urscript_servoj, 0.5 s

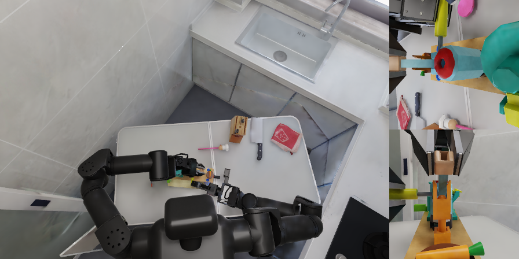R joints -4 -64 67 -124 -113 -2 21, 220 -26 195, 38 92 -10, -2 -10 -99, 14. L joints -75 37 -89 -127 -119 -51 13, 279 -68 237, -9 -64 -77, 99 -14 0, 19. Camera 76 -20 1373, 35 -2 -93, -8 -100 0
servoj([-0.0687, -1.1171, 1.1646, -2.1630, -1.9708, -0.0276, 0.3661]) # right
rq_move(221) # right
servoj([-1.3108, 0.6488, -1.5504, -2.2220, -2.0719, -0.8987, 0.2331]) # left
rq_move(210) # left

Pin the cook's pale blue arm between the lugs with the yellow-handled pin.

servoj([-0.0942, -1.1096, 1.1492, -2.1422, -1.9900, -0.0110, 0.3632]) # right
rq_move(255) # right
servoj([-1.3110, 0.6488, -1.5499, -2.2220, -2.0726, -0.8973, 0.2325]) # left
rq_move(242) # left
